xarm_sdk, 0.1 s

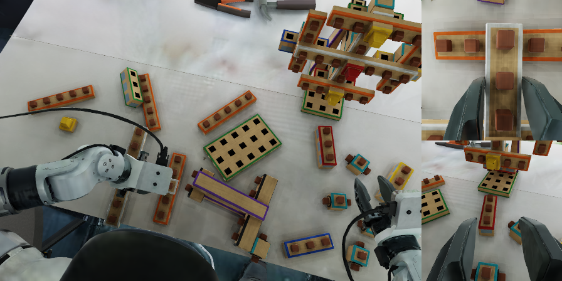R 296 -278 142, 90 29 -32, 30 -95 -1, 39. L 225 127 49, 15 -35 -93, -99 1 -16, 31. Camera 90 -33 687, 37 9 -92, 24 -97 0
right.set_servo_cartesian([295.7, -278.2, 142.1, -178.5, -71.5, 16.2])
right.set_gripper_position(404)
left.set_servo_cartesian([225.1, 127.0, 49.0, -170.0, -19.9, -94.0])
left.set_gripper_position(321)

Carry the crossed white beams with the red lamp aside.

right.set_servo_cartesian([295.7, -278.3, 142.1, -178.6, -71.5, 16.3])
right.set_gripper_position(403)
left.set_servo_cartesian([227.3, 129.1, 44.6, -176.6, -26.8, -91.0])
left.set_gripper_position(0)
